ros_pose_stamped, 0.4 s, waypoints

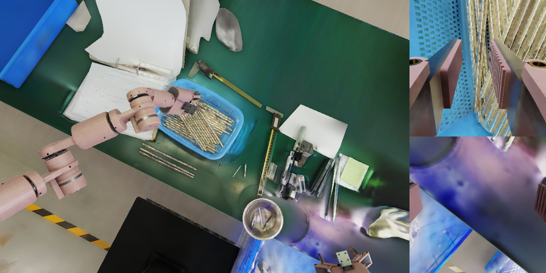R 393 -437 134, 32 0 -95, 65 -73 22, 81. L 648 137 59, 40 -31 -86, -86 19 -46, 21. Camera 354 -33 1045, 20 10 -98, 44 -90 0
right_pose: {position: {x: 0.3929, y: -0.4373, z: 0.1335}, orientation: {x: 0.917, y: 0.365, z: 0.149, w: 0.061}}
right_gripper: {position: 0.0814}
left_pose: {position: {x: 0.6482, y: 0.1371, z: 0.0594}, orientation: {x: -0.584, y: 0.769, z: -0.251, w: 0.067}}
left_gripper: {position: 0.0212}

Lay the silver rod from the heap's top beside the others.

left_pose: {position: {x: 0.6497, y: 0.1344, z: 0.0555}, orientation: {x: -0.582, y: 0.771, z: -0.251, w: 0.064}}
left_gripper: {position: 0.0199}
